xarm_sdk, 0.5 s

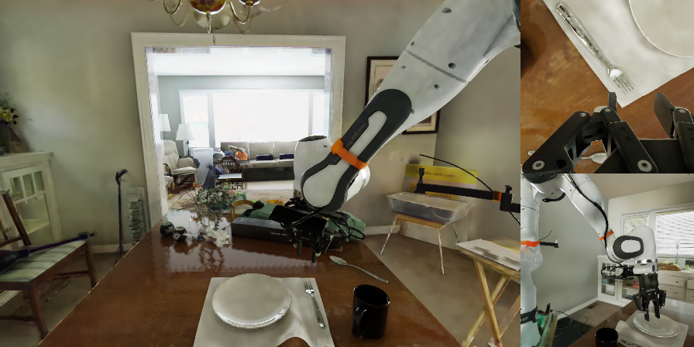R 497 -144 142, 8 -13 -99, 100 6 8, 44. Camera 197 445 514, 61 -77 -20, -78 -62 -1
arm.set_servo_cartesian([496.8, -143.7, 141.7, 175.6, 7.9, 92.6])
arm.set_gripper_position(426)

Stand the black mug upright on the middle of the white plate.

arm.set_servo_cartesian([357.6, -160.1, 135.3, 180.0, 0.2, 81.7])
arm.set_gripper_position(421)
